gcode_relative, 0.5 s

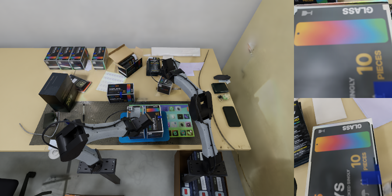R 596 -124 131, 72 -12 -68, -34 -92 -20, 98. L 250 103 89, 69 6 -72, 7 -100 -1, 90. Camera -169 30 925, 57 1 -82, 2 -100 0

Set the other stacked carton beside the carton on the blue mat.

T1 G91 G1 X-0.3 Y-0.2 Z-0.8 A0.0 B0.0 C0.0 S98.2
T2 G91 G1 X0.2 Y-1.0 Z-1.4 A-0.1 B0.0 C0.1 S98.2
